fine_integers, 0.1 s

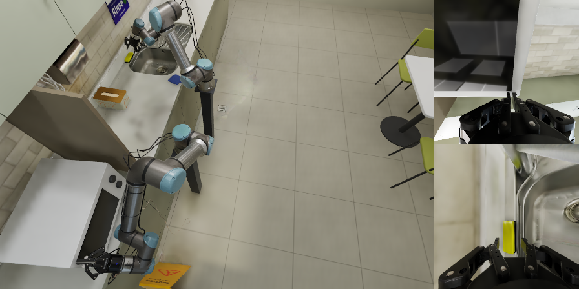R 714 -497 82, 53 1 -85, -85 -1 -53, 58. L 222 1050 263, 81 11 57, -14 99 0, 9. Camera -353 928 1293, 10 -47 -87, -98 -21 0
71434,-49722,8193,-19176,18893,-5405,5825,22196,105035,26264,-695,9570,1256,888

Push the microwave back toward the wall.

71437,-49732,8181,-19161,18917,-5416,5819,22414,105041,26263,-693,9571,1254,839
